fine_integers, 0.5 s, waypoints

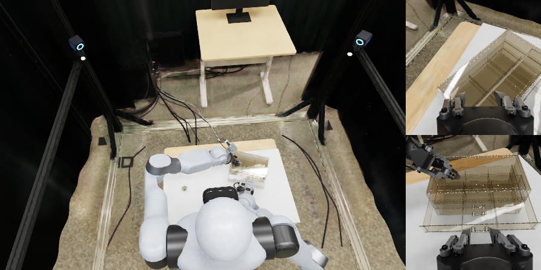R 388 -223 90, 61 -22 -76, -35 -94 -1, 36. L 544 -209 111, 27 -52 -81, -89 -46 0, 54. Camera -149 47 1481, 55 -3 -83, -9 -100 -2
38789,-22326,9028,27984,-5084,10322,3570,54423,-20926,11087,23209,-14193,7482,5437

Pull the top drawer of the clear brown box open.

37432,-21835,9029,27991,-5073,10303,2884,54087,-20398,10649,23324,-14252,7280,5404
